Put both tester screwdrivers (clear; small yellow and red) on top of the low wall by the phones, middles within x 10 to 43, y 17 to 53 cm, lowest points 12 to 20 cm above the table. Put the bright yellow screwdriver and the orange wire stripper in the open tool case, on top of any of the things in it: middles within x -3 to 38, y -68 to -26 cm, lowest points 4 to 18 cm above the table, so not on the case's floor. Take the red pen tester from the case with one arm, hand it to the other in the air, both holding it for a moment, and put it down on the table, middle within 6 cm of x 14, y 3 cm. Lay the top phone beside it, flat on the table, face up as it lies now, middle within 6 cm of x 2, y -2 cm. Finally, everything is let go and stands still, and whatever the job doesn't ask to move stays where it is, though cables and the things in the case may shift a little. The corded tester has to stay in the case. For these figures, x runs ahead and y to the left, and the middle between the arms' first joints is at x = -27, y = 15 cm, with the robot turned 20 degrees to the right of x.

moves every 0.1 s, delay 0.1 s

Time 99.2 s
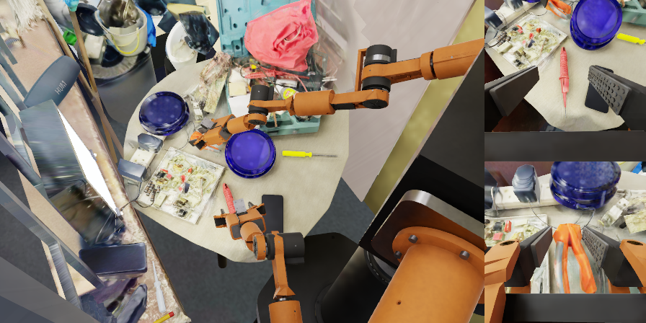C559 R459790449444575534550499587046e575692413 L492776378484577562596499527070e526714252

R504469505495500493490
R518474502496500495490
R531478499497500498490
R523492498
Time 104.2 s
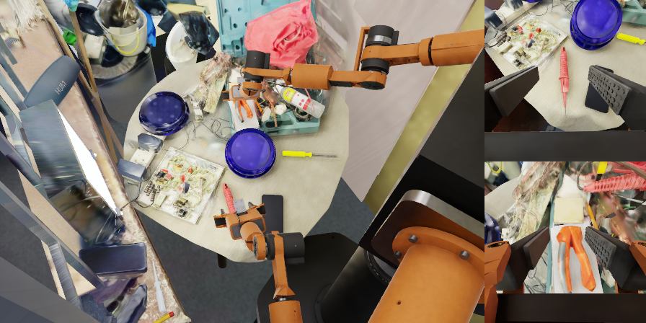C559 R494783486489581557599506512054e574689424 L492776378484577562596499527070e526714252

R512467488495516499500
R521466478495518500500
R530469469495518500500
R533471467495518500500
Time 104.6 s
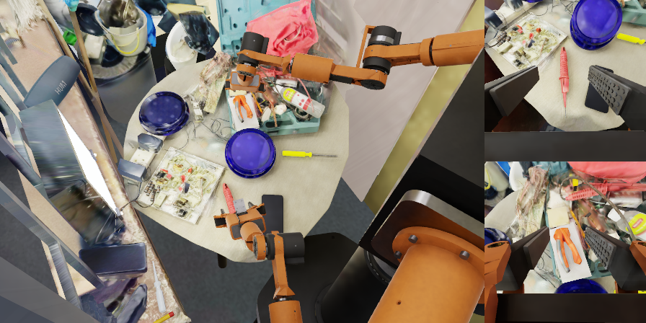C559 R501769479501585553599505489054e576689424 L492776378484577562596499527070e526714252

R533470467495518500500
R519483481497510500500
R504498496
R501501500
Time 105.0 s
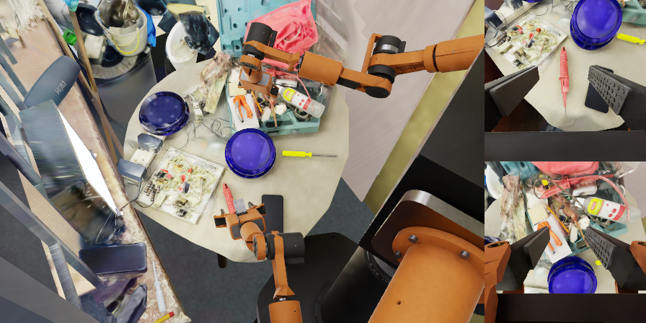C559 R511760469511588547595504470054e578692421 L492776378484577562596499527070e526714252

R500500500
hold
hold
R501502497499502501500e501501498
R502508490497508505500e503504492
